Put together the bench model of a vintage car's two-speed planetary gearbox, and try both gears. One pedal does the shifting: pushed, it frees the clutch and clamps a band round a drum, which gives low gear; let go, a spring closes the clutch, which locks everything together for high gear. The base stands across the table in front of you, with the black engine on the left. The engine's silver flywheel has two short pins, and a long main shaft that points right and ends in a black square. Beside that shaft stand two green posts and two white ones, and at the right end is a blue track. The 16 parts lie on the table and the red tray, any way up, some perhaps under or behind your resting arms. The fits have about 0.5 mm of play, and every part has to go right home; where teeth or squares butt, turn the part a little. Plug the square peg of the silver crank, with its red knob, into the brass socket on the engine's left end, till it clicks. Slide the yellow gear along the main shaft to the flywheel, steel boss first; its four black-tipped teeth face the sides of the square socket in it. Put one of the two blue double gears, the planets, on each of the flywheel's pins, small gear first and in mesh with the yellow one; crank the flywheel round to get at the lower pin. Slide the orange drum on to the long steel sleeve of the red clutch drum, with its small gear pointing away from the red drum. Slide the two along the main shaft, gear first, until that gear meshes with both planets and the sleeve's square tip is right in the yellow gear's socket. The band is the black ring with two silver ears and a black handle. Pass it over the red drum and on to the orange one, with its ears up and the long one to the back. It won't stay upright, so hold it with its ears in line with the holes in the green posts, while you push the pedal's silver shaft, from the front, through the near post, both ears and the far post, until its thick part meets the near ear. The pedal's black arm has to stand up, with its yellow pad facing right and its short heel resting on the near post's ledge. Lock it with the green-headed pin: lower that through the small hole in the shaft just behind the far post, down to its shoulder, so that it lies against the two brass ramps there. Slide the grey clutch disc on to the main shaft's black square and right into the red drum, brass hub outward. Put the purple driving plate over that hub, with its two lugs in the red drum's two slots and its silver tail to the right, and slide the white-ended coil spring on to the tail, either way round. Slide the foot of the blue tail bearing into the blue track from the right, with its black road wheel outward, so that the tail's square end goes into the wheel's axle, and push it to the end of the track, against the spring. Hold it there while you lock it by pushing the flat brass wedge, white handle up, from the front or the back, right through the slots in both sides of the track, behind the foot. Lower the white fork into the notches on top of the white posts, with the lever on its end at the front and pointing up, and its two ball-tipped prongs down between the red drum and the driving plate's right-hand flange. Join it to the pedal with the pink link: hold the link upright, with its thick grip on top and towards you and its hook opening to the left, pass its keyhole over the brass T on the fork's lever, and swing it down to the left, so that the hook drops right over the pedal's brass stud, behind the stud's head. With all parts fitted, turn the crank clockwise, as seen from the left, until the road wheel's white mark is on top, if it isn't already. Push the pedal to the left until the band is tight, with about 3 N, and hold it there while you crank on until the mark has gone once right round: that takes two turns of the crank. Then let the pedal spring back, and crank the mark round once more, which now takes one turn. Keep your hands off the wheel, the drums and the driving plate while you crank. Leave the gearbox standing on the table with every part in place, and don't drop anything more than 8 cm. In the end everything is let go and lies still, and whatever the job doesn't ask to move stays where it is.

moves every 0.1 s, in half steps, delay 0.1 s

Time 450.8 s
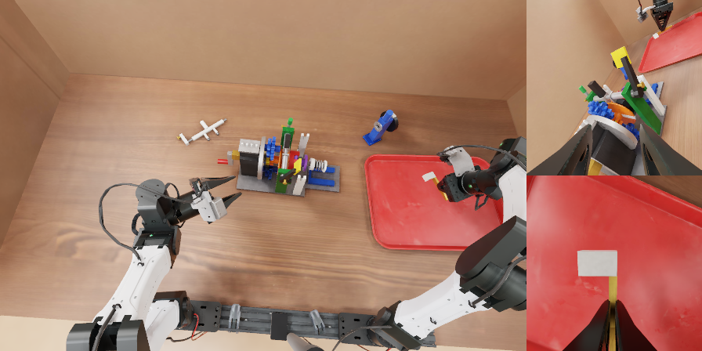C567 R625695328488595530592499540006 L488667315588510546532558426041

R448436502519476492495 L514502497523494514500
R437442493518474495495 L516502495525494514500
R421440493518468495495 L521496492532494517500
R444442501518476495495 L512500497525494514500
R444442499518476495495 L512500499525494514500
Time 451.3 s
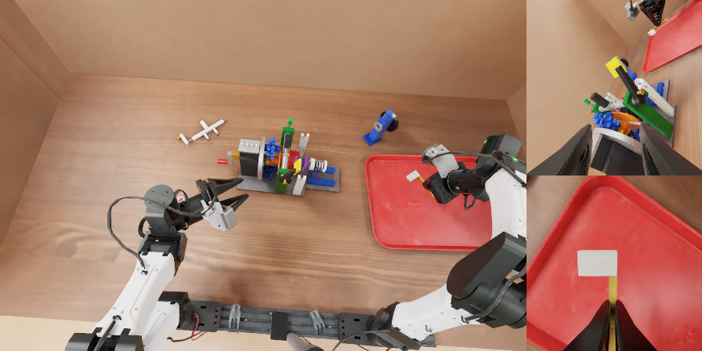C567 R612689327484593533583495555006 L493665313588509547527572436041

R437446491516474495495 L514502497527494514500
R421442489516470495495 L519498492533496515500
R443446495516478497495 L512500497525494512500
R443446495516478497495 L512500499525494514500
R437448491516474497495 L516500497527494516500
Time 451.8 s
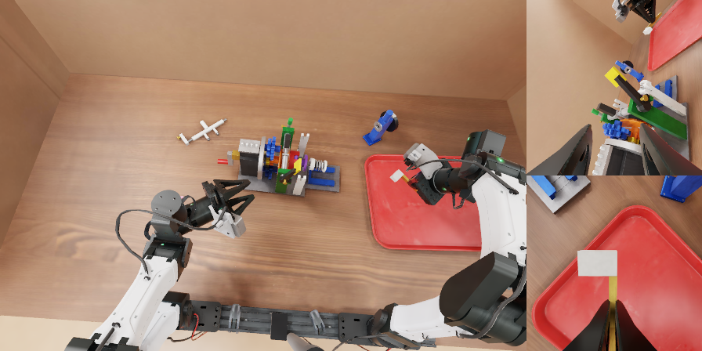C567 R600684325480592534573491567006 L496664312588507548522582448041

R419444489516468497495 L520498494534494517500
R443448493516478497495 L510502497525492512500
R443450493516478499495 L510502499525492512500
R437452489514476499495 L514500497527492514500
R419446487516470499495 L520496494533494515500
